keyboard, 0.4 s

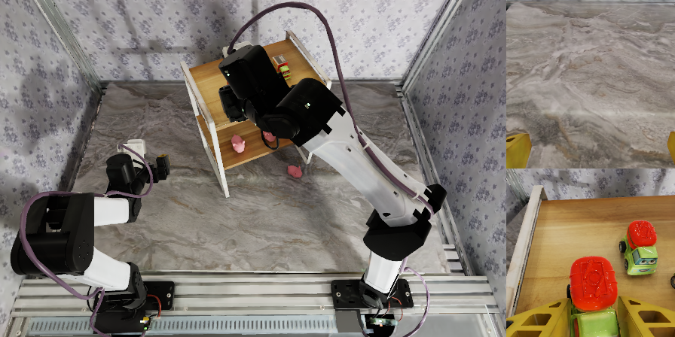R -34 466 450, -33 55 77, 92 0 39, 29. L -328 783 490, -3 45 89, 100 -2 4, 93. Camera 852, 0 86 50, 100 1 0

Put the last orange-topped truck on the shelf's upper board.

R> a2 f13 w5 x4
